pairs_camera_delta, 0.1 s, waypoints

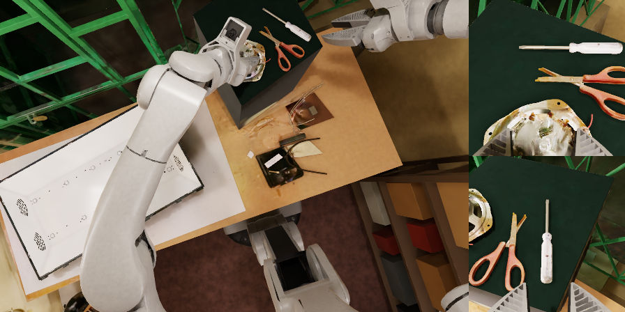R 246 -314 700, -49 -27 83, 58 -81 8, 37. L 28 -268 731, 32 -44 84, 84 54 -4, 56. Camera 1167, 0 -9 -100

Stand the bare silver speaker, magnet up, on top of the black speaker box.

R: position x=-1 y=+0 z=+0 rotation rx=+0.1 ry=-0.1 rz=+0.0 grip=+1 | L: position x=+6 y=+0 z=+7 rotation rx=+0.0 ry=+0.5 rz=+0.2 grip=-40
